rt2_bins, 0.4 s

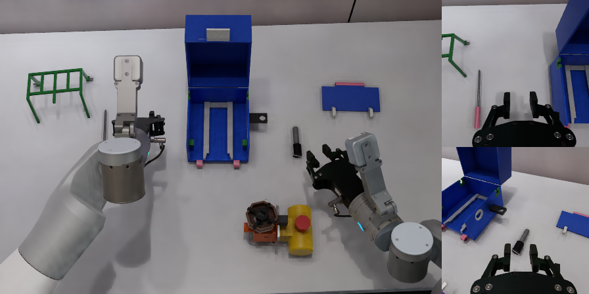R 555 -242 95, 87 34 -36, 35 -94 -4, 26. L 642 74 125, 73 -4 -68, -6 -100 0, 27. Camera 114 -25 1039, 45 -4 -89, -9 -100 0

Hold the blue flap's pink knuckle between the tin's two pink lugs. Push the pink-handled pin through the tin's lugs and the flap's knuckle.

0 176 97 105 123 131 72 164 102 181 83 131 182 131 155
